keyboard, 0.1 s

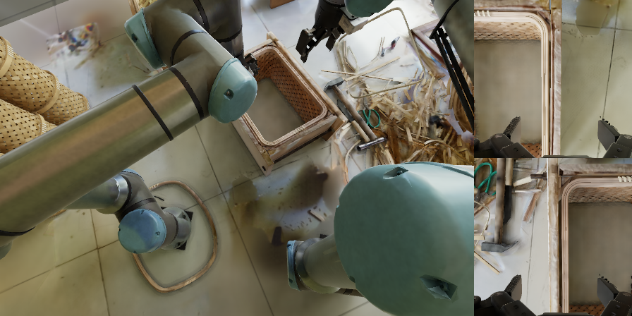R 198 489 478, 0 100 1, -88 0 -47, 87. L -53 488 352, 0 100 1, -88 0 -48, 88. Camera 759, -8 95 30, 100 9 0

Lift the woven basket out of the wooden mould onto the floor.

R> a1 f1 w1 L> d1 f1
